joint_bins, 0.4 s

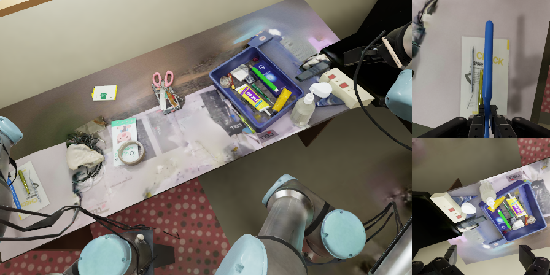R joints 44 -126 109 -95 -71 -42, 375 -373 433, 48 -2 -88, 1 100 -2, 87. L joints 128 -82 118 -126 -90 8, 294 702 92, 0 0 -100, -51 86 0, 11. Camera -12 35 957, 39 -2 -92, -10 -100 -2

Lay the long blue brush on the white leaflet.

128 128 128 128 128 128 253 129 143 135 107 128 129 0
